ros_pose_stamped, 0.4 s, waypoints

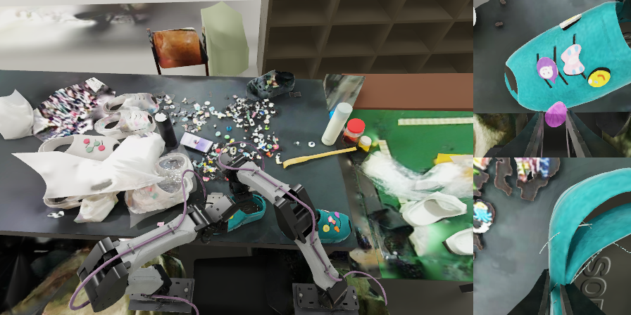R 340 9 66, 3 -11 -99, -95 -31 0, 6. L 215 106 129, 39 -2 -92, 0 -100 2, 19. Camera -93 17 1007, 55 2 -83, 4 -100 0
right_pose: {position: {x: 0.3402, y: 0.0092, z: 0.0660}, orientation: {x: 0.809, y: -0.585, z: 0.047, w: 0.036}}
right_gripper: {position: 0.0060}
left_pose: {position: {x: 0.2150, y: 0.1063, z: 0.1294}, orientation: {x: 0.980, y: 0.000, z: 0.200, w: 0.010}}
left_gripper: {position: 0.0190}

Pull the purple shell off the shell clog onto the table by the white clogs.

right_pose: {position: {x: 0.3403, y: 0.0092, z: 0.0660}, orientation: {x: 0.809, y: -0.584, z: 0.047, w: 0.036}}
right_gripper: {position: 0.0000}
left_pose: {position: {x: 0.2161, y: 0.1042, z: 0.1438}, orientation: {x: 0.976, y: 0.006, z: 0.216, w: 0.014}}
left_gripper: {position: 0.0000}
